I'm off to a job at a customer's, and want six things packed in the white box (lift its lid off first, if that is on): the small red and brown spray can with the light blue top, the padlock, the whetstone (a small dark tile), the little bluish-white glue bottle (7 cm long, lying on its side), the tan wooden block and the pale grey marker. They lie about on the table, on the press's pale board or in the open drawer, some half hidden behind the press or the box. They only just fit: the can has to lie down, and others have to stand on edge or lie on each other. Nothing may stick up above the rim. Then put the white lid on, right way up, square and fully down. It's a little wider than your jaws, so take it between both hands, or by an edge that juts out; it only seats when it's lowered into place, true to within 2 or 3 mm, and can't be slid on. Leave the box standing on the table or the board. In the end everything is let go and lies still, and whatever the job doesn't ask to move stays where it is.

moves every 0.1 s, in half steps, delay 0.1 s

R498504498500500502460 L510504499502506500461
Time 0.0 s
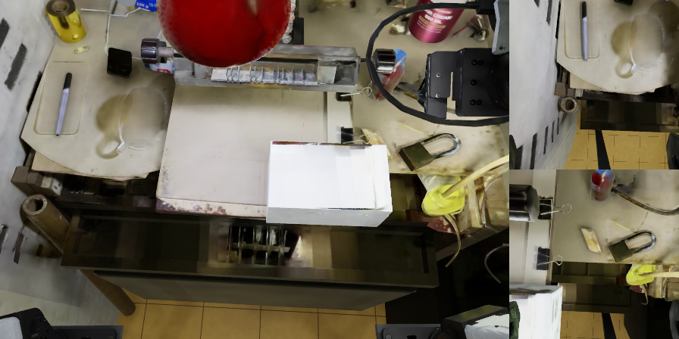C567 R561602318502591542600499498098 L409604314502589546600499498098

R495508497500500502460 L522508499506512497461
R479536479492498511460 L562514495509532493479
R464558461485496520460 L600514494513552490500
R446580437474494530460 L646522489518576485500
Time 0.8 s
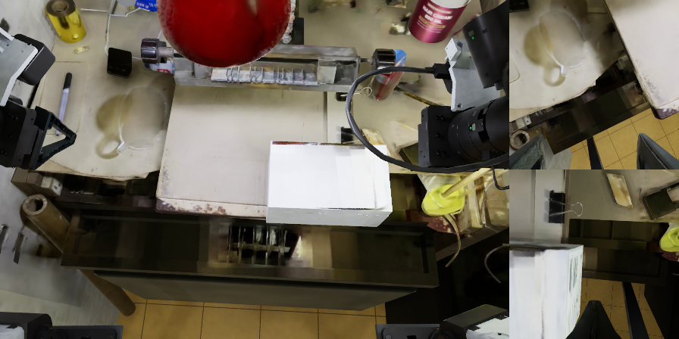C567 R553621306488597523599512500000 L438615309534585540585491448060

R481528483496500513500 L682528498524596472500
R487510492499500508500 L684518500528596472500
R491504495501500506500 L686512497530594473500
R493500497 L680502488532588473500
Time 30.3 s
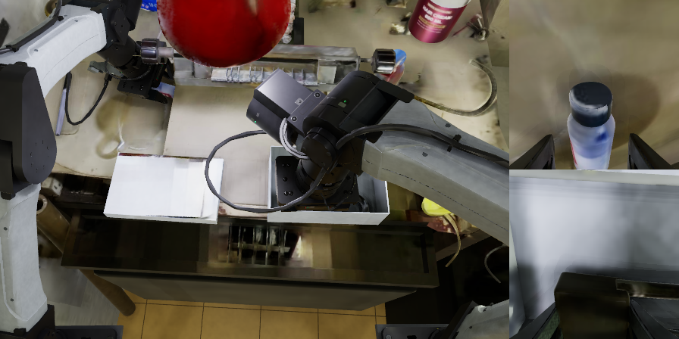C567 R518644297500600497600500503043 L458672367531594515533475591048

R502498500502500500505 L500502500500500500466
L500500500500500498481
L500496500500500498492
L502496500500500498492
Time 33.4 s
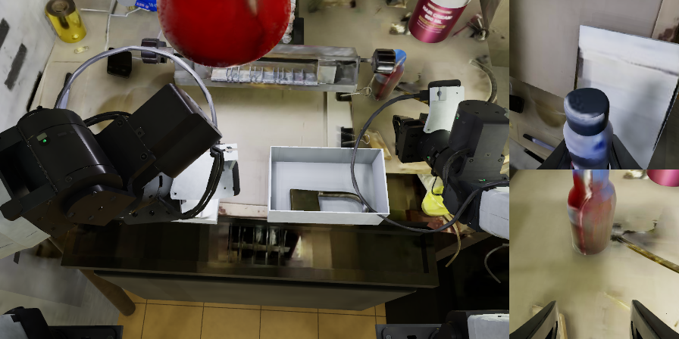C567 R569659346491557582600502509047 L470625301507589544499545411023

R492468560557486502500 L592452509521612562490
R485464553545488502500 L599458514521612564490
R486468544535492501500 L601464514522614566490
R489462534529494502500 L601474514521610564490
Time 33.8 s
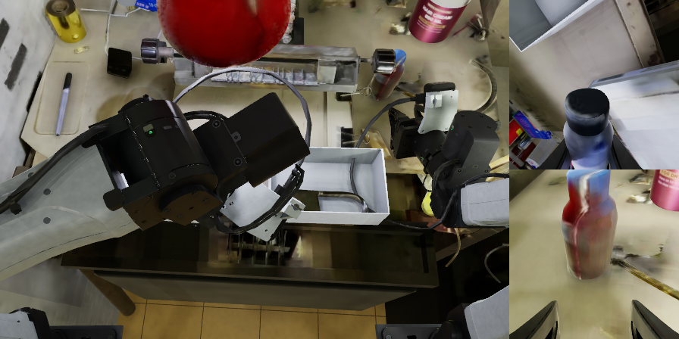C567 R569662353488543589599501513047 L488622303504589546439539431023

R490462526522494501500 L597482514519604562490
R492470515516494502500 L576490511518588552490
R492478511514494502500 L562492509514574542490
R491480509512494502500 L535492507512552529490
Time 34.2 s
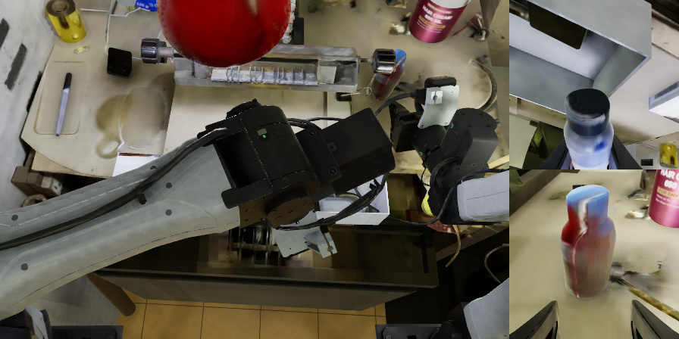C567 R569660356488538592599500513047 L505624306502587549405517472023

R489482508512494502500 L525488508511536517490
R491486507508496501500 L513480506509522507490
R495488505506498501500 L509474505508512501490
R499492504 L508474503508508497490
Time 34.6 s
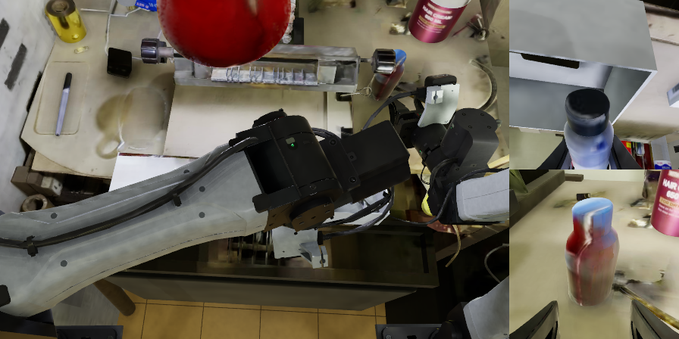C567 R568658357486534593599500515047 L508627306499586551401505490023

L507474503505506495490
L507474503505504493490
R500504498 L507474503505502493490
L505476503505502493490
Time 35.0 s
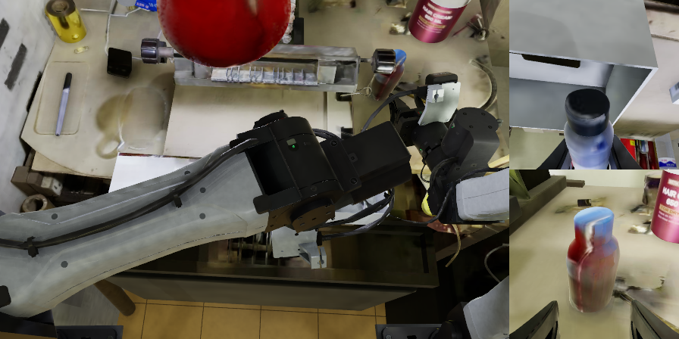C567 R568657357485533593599500515047 L509627306500586551400504492023

L504476501505502493490
L502480500503500495490
L500482500
L498484498
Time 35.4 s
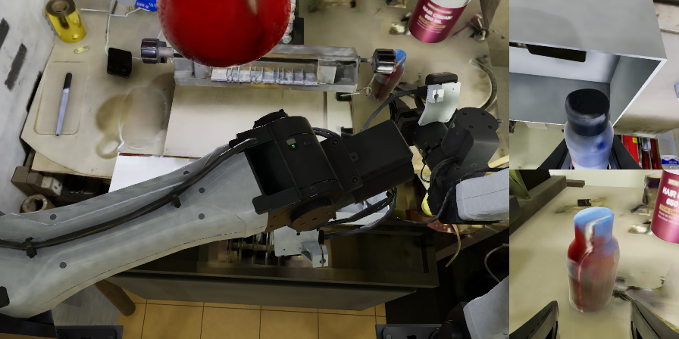C567 R568657357485533593599500515047 L510625307501585553400506493023

L496490499
L496494499
L496496499
hold
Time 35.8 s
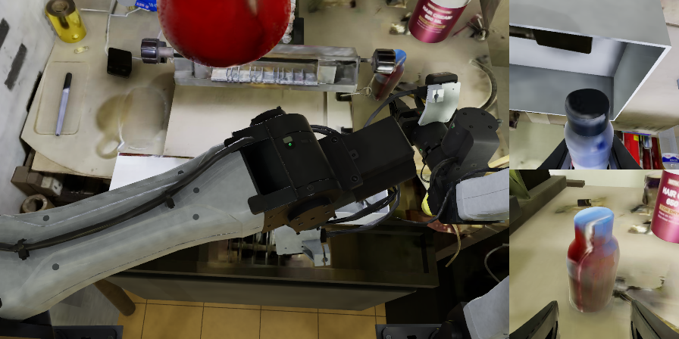C567 R568657357485533593599500515047 L510624307503585553401508493023

hold
hold
hold
hold
R498506502500500500536 L502508498496500503490
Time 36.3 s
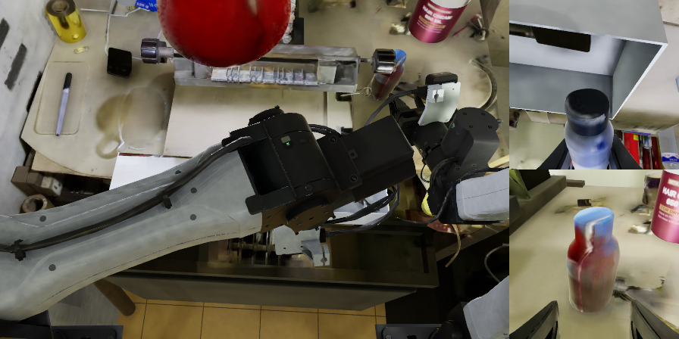C567 R568657357485533593599500515047 L510623307503585553401508493023

R499508506500498500536 L506512497495500505490
R495514523500498502519 L507534495484498516490
R492514540 L511558494476498528490
R490512558507500503500 L509580495469498535490
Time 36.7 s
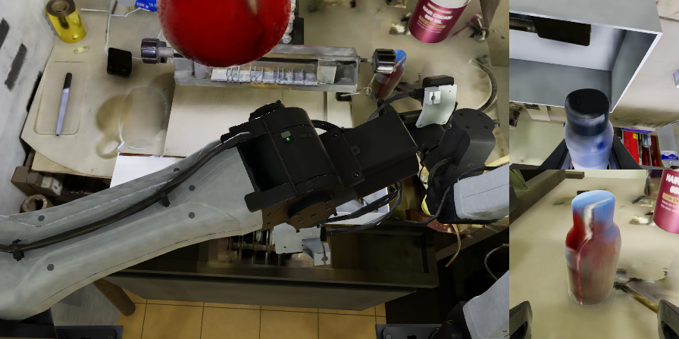C567 R568661358485536592599501515082 L511622307502585552400506493023

R487512565507500503500 L496592488467498537490
R485510563508500503500 L484574488470498533490
R487510563509500505500 L480554491477496526490
R489506552508500503500 L485538494482498517490
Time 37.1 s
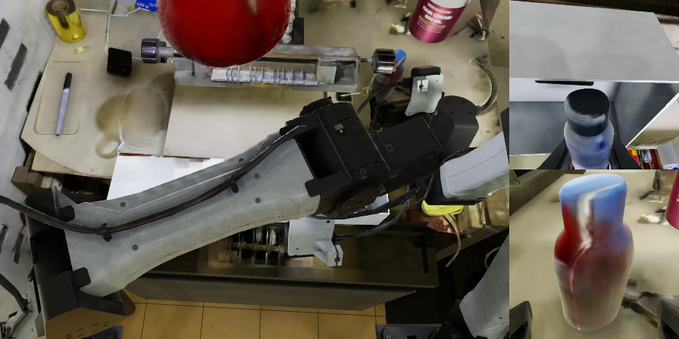C567 R566666367484536592599502517082 L513630306490590543401492493023

R492502544506502501500 L489536494486498514490
R494494531506502499500 L491534495488498512490
R496494525506502499500 L496534499489498510490
R498496516 L496534499491498509490
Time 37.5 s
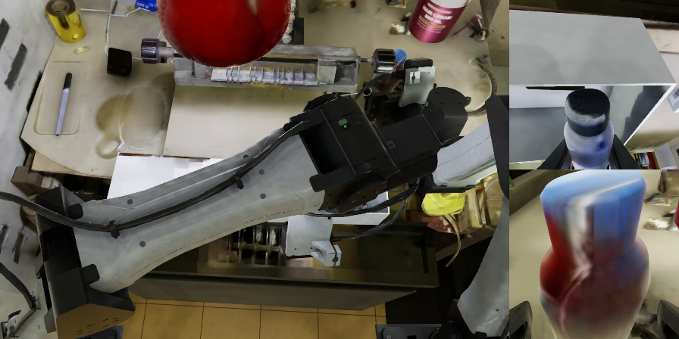C567 R564667373483534593599503517082 L512630306487591541401489493023

R499500510 L496534501491498509490
R499494508 L496530501493498509490
R499494508 L498520498495498505490
R497494508 L498506498
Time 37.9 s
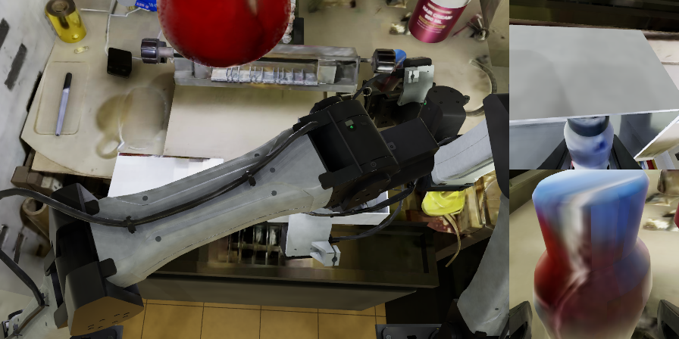C567 R564668373484534593599503516082 L511635306483591537401485492023

R497492508 L500496498
R499494506 L500494500
R501494504 L498494500
R500496502 L500496500
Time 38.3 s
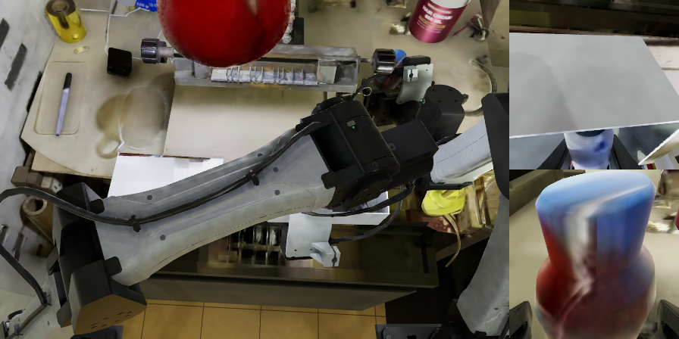C567 R564668374484533593599502516082 L511635306483592536401485492023

hold
hold
hold
hold
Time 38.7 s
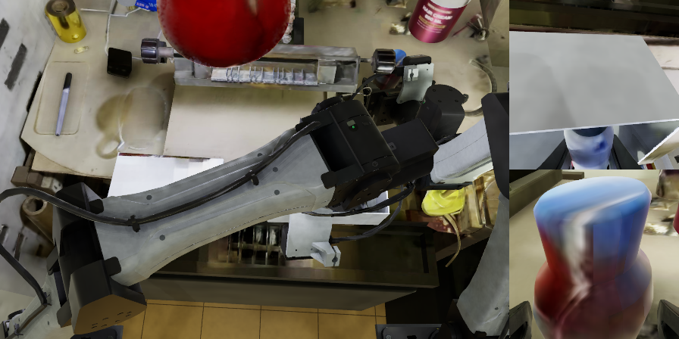C567 R564667374484533593599502516082 L511635306483592536401485492023

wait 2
L493500507
L486504512
L488502512
L493494509
L503486506503504495490
L504486501503506495490
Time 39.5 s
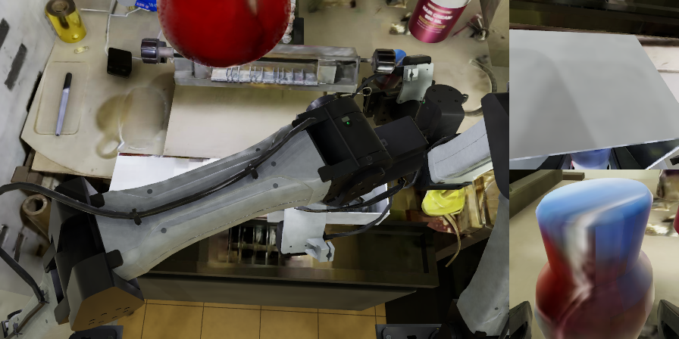C567 R564667374484533593599502516082 L509637307480591535402483490023

L502486502501506496490
L502486500501506496490
L502488500
L500494500
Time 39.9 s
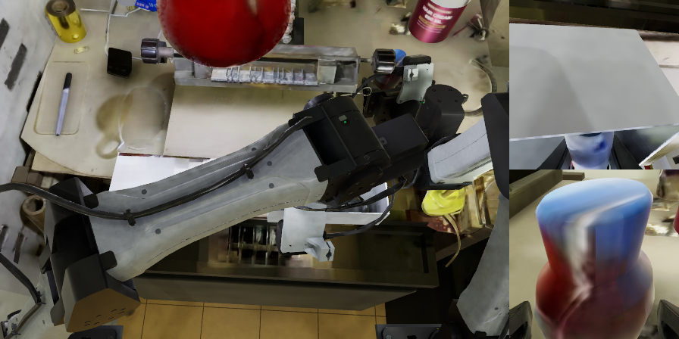C567 R564667374484533593599502516082 L509636307483592536402485491023

hold
L500504500
hold
hold
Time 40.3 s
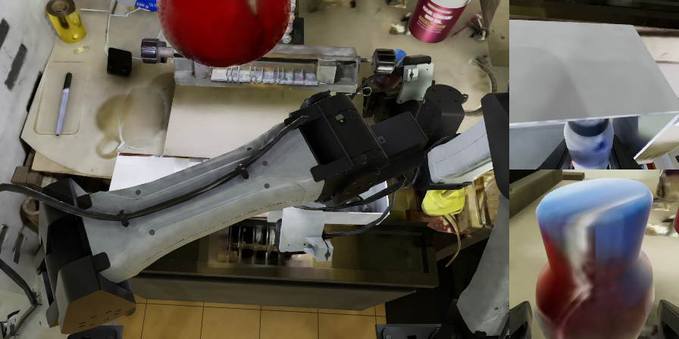C567 R564667374484533593599502516082 L509635307484592537401485493023

hold
R500500500500500500460 L500502500500498500514
R500500500500500500460 L500502500500498500505
R500500500500500500475
R502500500500500500488
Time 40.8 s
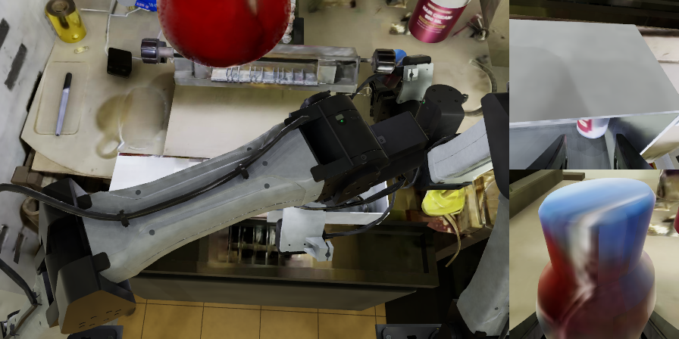C567 R564667374484533593599502516051 L510635307484592537401485493030

R500500500500500500489
R500500500500500500489
hold
L501494496
L501486492
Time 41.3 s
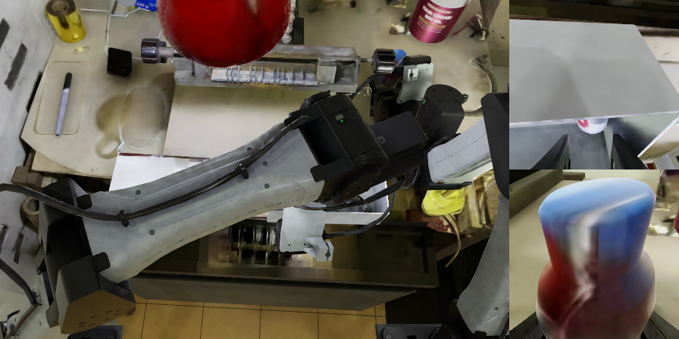C567 R564667374484533593599502516051 L509635307484592537401485493028

R502490500 L505478489505500495500
R502478502 L506478489511502490500
R507446491497500494490 L506480487516502486500
R512414482494500489490 L511470490523502478500
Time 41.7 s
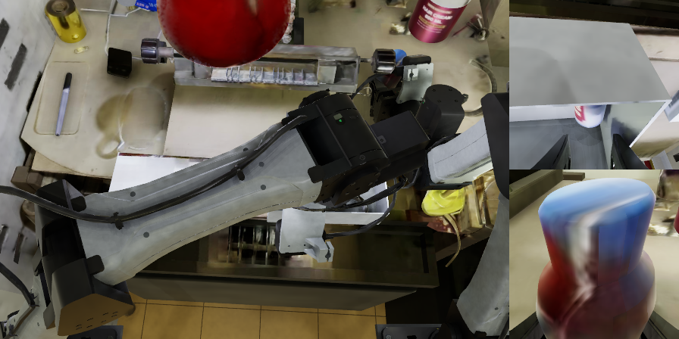C567 R564667374484533593599503516051 L509634306485591538401487492028

R526380444492502473490 L515460494528502472500
R536362412490502457490 L518458497530500469500
R539390367480500442490 L521446495530498467500
R543428340468498432490 L525432490525496466500
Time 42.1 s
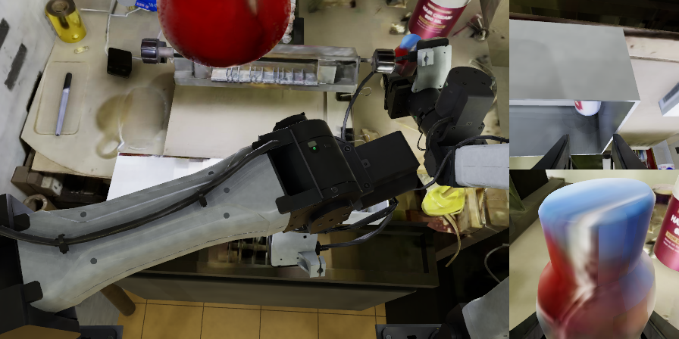C567 R566647366488536592598492516051 L508629303494588547400497493028

R531472324457492425490 L495428495515480453500
R516500320450486420490 L460434500504464443500
R492494333448476419490 L415450512493444424500
R471482345449468416490 L395464525486428405500
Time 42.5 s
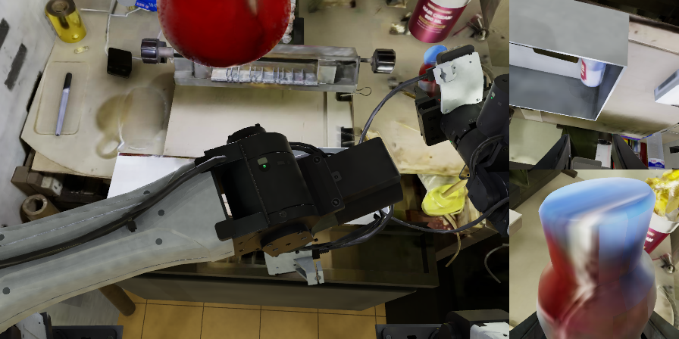C567 R569632343499547588590462521051 L503621301506585552403517484028

R452452363449458410490 L394488538485416395500
R444420377454450408490 L410502547484412391500
R430426395451444400490 L431504569487406395500
R428448407448444392490 L440500588490404400500
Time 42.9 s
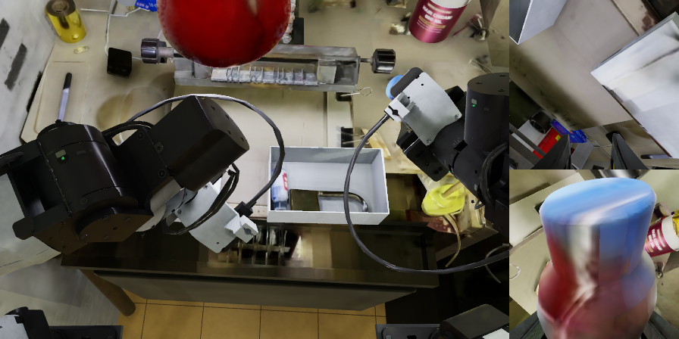C567 R554620324498562578559438551051 L477621305518583552434550443028

R428496424448460392490 L440488604492400406500
R436530435451476398490 L432480613495398410500
R465556440466498416490 L424472614497396411500
R490548447483516436490 L417470613499398411500
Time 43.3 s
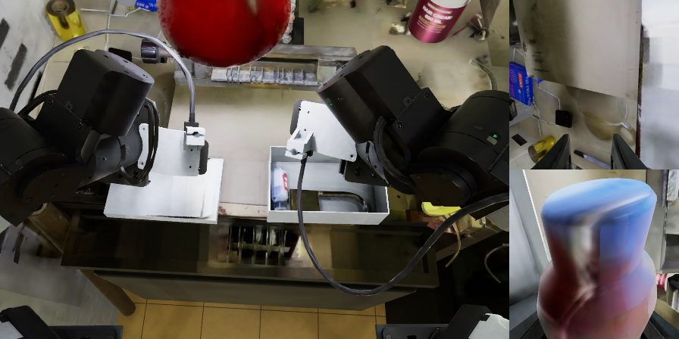C567 R532619315511578562509437577051 L460624319519579559498560420028

R521532463498522460490 L419478611501400411500
R534516481504520475490 L422488614503400411500
R539496492508516487490 L440516630502406417500
R540492496508512489490 L452536644503410421500
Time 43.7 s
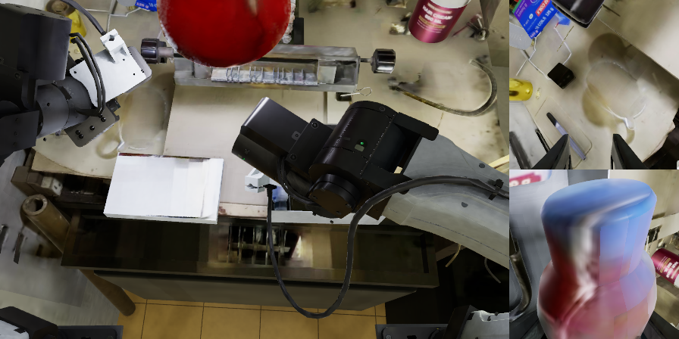C567 R528627310527578556501441581051 L443624333511574566561547436028

R536492495504508487490 L468556654504420431500
R534492495504504487490 L474562657509424440500
R534492495502504488490 L480566652515432449500
R532492495502504488490 L479574647516436457500
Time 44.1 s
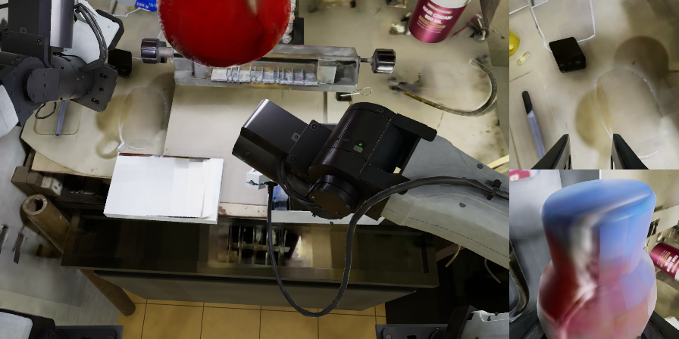C567 R528627310529577557503440580051 L436641350504578562592521467028

R527492494503502490490 L475580633517442465500
R520492495501502494490 L473582623518446471500
R514492496 L476566600519456479500
R506492497 L482548585520466485500
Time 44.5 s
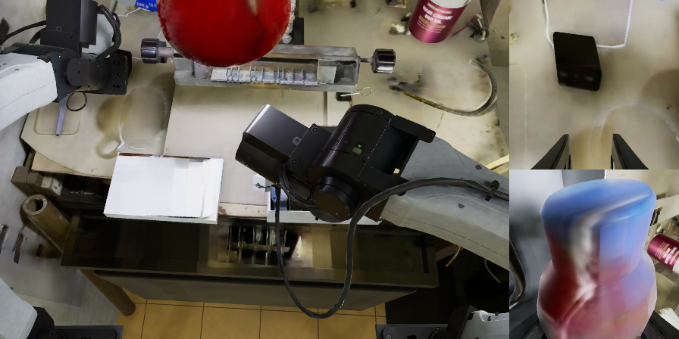C567 R532627309534575557501439579051 L433660365498580559600507494028

R502494500 L488520570521478491500
L491504562521486493500
L493492551520490497500
L494488541518494499500
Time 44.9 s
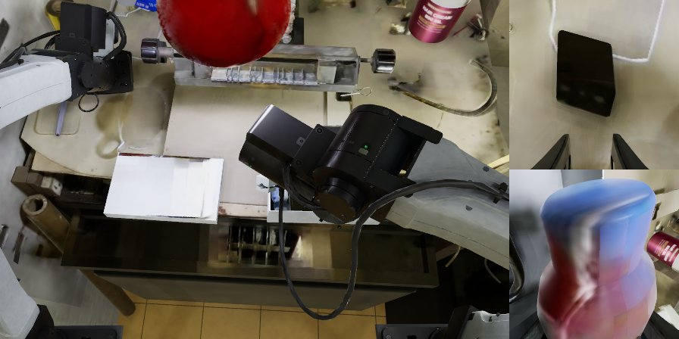C567 R532626309534575557501439579051 L432667370496579561600502505028

L497488535516496500500
L497488533514496500500
L496492529512496500500
L496492529510496501500
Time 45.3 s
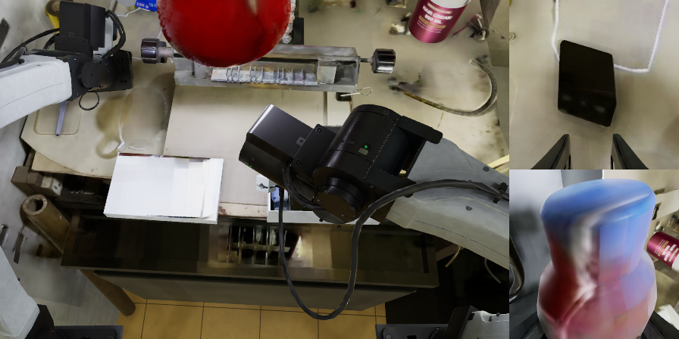C567 R532626309534575557501439579051 L432667372495578563600501506028

L498492525510498501500
L499492518508498501500
L497494510
L499498504
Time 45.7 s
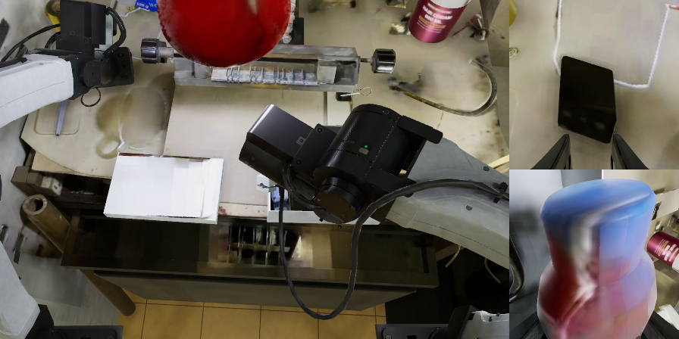C567 R533626309534575557501439579051 L431666375495575566600501507028

hold
hold
hold
R500502498 L498506502498502500540
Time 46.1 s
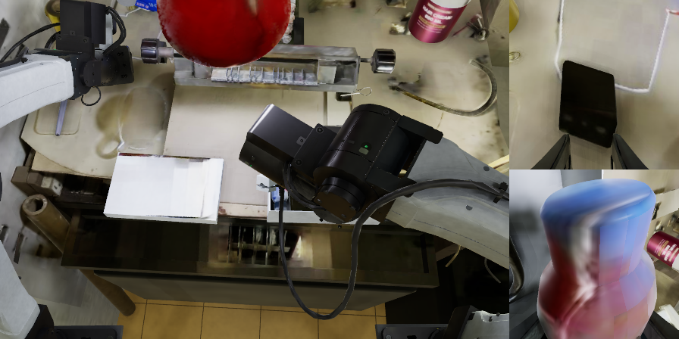C567 R533626309534575557501439579051 L431666376494575566600501507028

R503506493498498500490 L497508507498502500540
R508520487490498501490 L495526521498504500529
R513536480484498500490 L495540533498506500508
R512558482472498502490 L499546535498508500500
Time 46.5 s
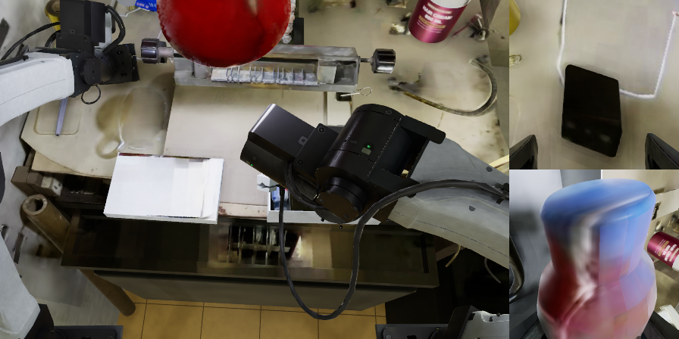C567 R533626309534575557502439579051 L430668378494575566600501508072

R504572485464498501490 L502544528498510500500
R507560493470498502490 L507528519500510500500
R512548498476496501490 L511514517502508500500
R512538496484494498490 L509508509502508500500
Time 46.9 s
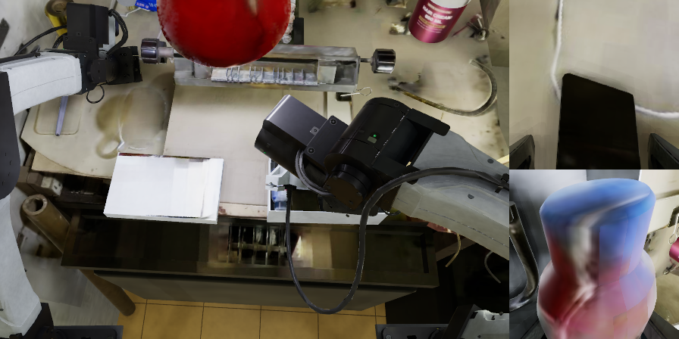C567 R536632308533582547505449586051 L429674382494575566600502508074

R512528496488494498490 L508508501500506500500
R503520493492494499490 L508508497498506500500
R503516492492496499490 L507508495498506500500
R503514492494496499490 L507508495498508498500
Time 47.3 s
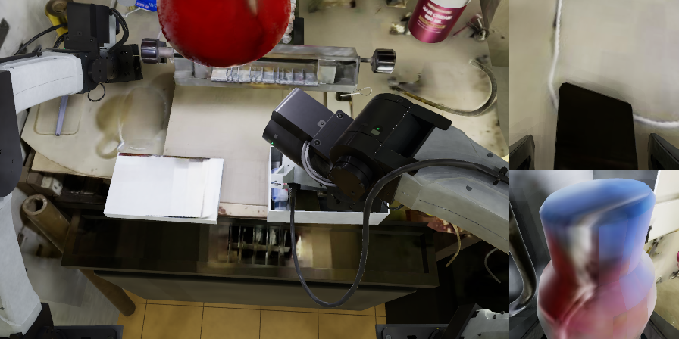C567 R537635309533583545504452587051 L429675384494574567600501508074

R505514489494496499490 L507508495498506498500
R505514489494498499490 L507508495498506500500
R505514489494498499490 L505508495
R503510492 L503508493
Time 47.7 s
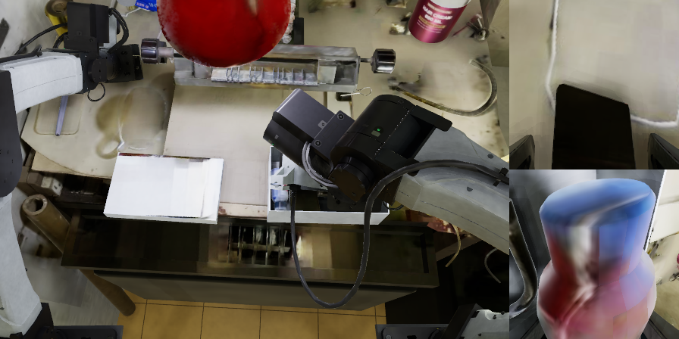C567 R537635309532584545503452588051 L429674384495574567600501506074

R503508493 L501508494
R503504495 L501508494
R504502497 L501508494
R504500497 L501508494
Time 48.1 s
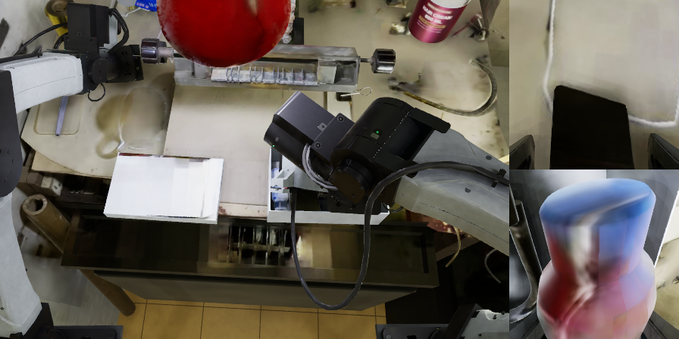C567 R537637308531584544502453588051 L430675384495574567600502505074

R504500497 L501508492
R504500497 L501508492
R504500499 L501508492
R504500499 L501506492
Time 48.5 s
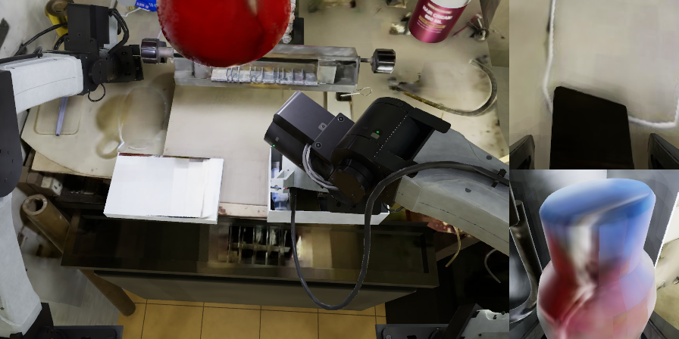C567 R537637308531584543502454589051 L430675384496573568600502505074

R504500497 L501508492
L499506492
L499506492
L499506492
R504500499500500498514 L499506492496500499467
R504500499500500498505 L499506492496500499467
L503506493496500499481
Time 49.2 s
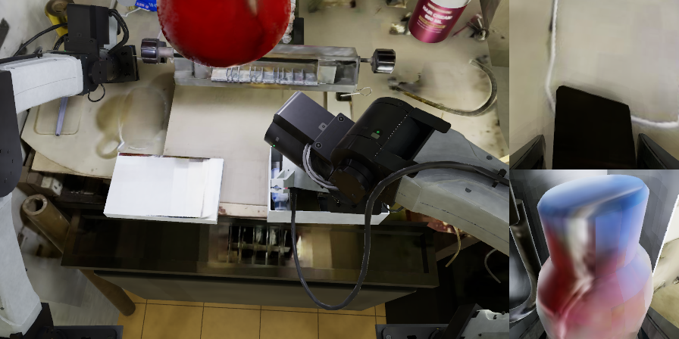C567 R537637308532584543502454589057 L429675384495573568600502505055

R496500503500500500495 L503506495496500499491
R493502505 L503506495496500499492
R493502505 L501504496498500498492
R493502505 L502504498
R490492499 L504492497
R487484496 L504482499
R482462488514498500500 L516448502499508492490
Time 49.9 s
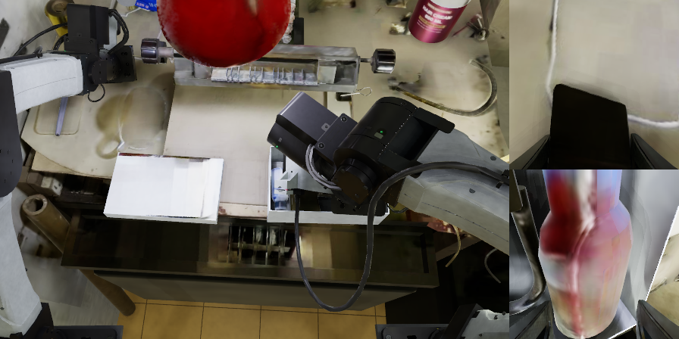C567 R538636307533584542502454589056 L429675384495574568600502505050

R477446479528498500500 L525414506502514488490
R476434471538498500500 L556364512512530474490
R482418472545502502500 L580316523527546464490
R513422492526518512500 L595272529546556457490
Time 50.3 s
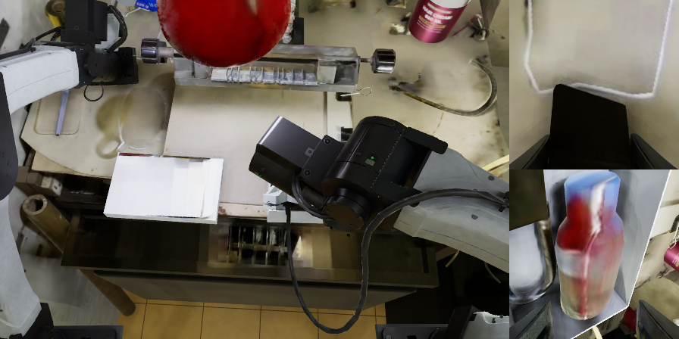C567 R533630304531579553497445584056 L434673379506580559600494498050

R542434508505532520500 L600240532560562457490
R589458529491554538500 L591230517569564460490
R614476534483564553500 L585232502574564465490
R619504529488564568500 L574238481577560471490
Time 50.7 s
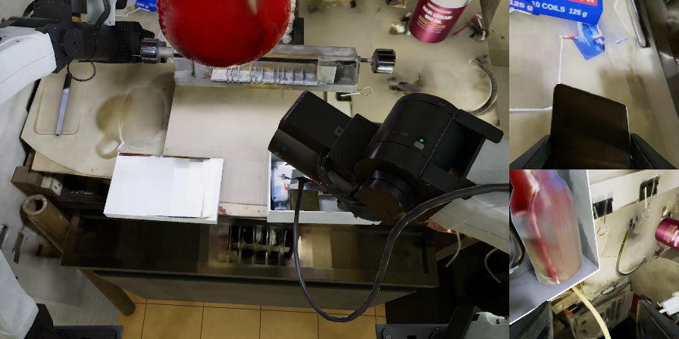C567 R542621307534579551519441579056 L448649377539568562592472472050

R603526527495558578500 L566240464579558474490
R559566530501540577500 L560248443582558478490
R519586546507526574500 L554260425582556482490
R494618572515524577500 L553276405583558486490
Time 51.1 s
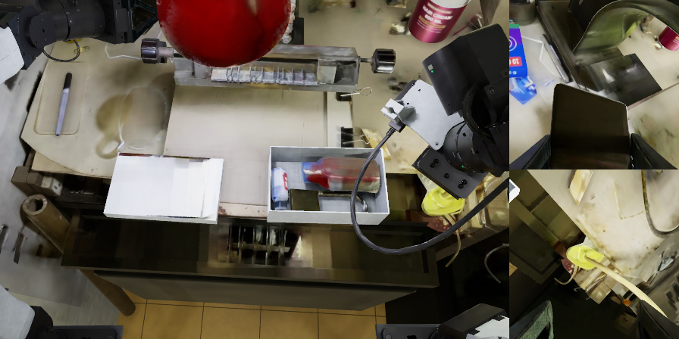C567 R566626309525590536564457563056 L457623369565547560576467444050

R487634595524532581500 L553288391583558488490
R475626609534538582500 L559316374581562490490
R457606619546542580500 L564342359578566493490
R440568614546532566500 L570390358566568492490
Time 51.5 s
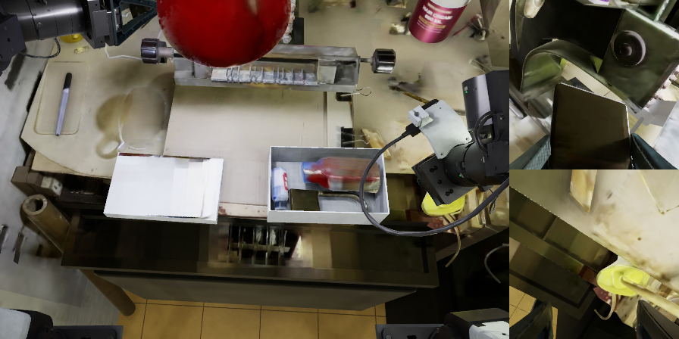C567 R570653315504594533587481545056 L464603353582528549556476420050

R436540602544522554500 L577428360556572494490
R446508589538512537500 L587480358537576493490
R460500571530506526500 L592516357525580492490
R467492551523502517500 L600536364518576495490
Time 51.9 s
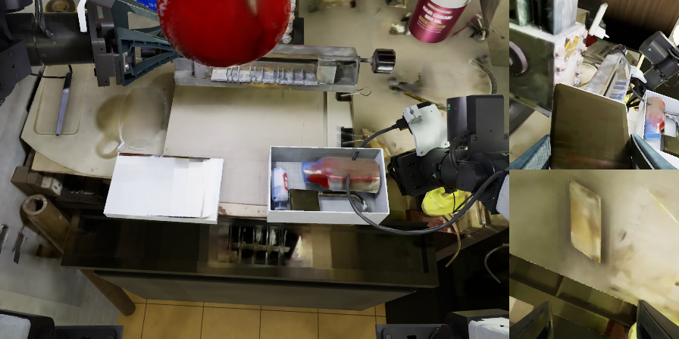C567 R565664325491589544595494532056 L476601332596521520523482404050

R475490534516498514500 L599544376514570496490
R477488524512498512500 L604556396517556508490
R480490517510498511500 L608566408523546517490
R482492515507498509500 L612558423544536528490
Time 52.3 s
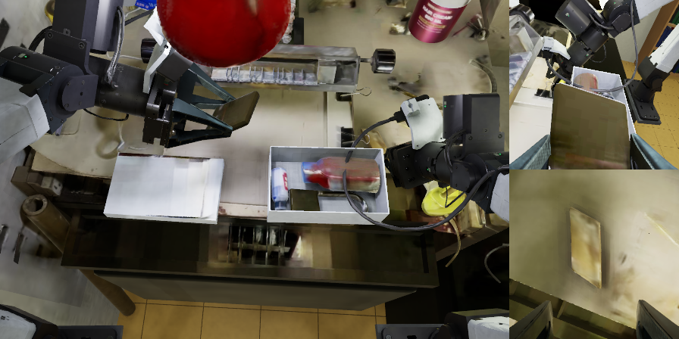C567 R563664328489586549595495530056 L495616309594526479486474404050

R482494513507496509500 L615554443564526537490
R483496511505496507500 L599532473580514533490
R489498506503498506500 L587512500587506528490
R492500503 L558496524575500513490
